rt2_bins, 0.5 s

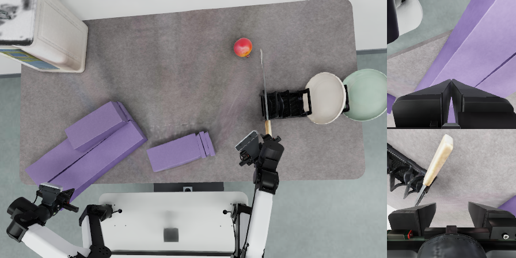R 292 -357 128, 52 3 -86, -54 79 -30, 59. L 117 367 148, 34 -12 -93, 39 92 2, 0. Camera 282 -216 1059, 7 10 -99, -3 -99 -10

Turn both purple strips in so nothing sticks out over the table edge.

0 135 102 114 131 119 56 91 102 146 121 127 129 202 255
